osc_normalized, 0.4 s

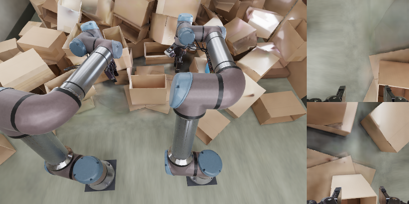R 582 -195 335, -23 8 -97, -97 3 24, 60. L 506 182 364, -28 -25 -93, 96 -4 -28, 60. Camera -133 -23 1119, 52 -1 -86, -5 -100 -1

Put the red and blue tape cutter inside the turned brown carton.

[0.000, -0.003, 0.000, 0.000, 0.000, 0.000, -0.38, -0.015, 0.005, 0.016, 0.000, 0.000, 0.000, -0.37]
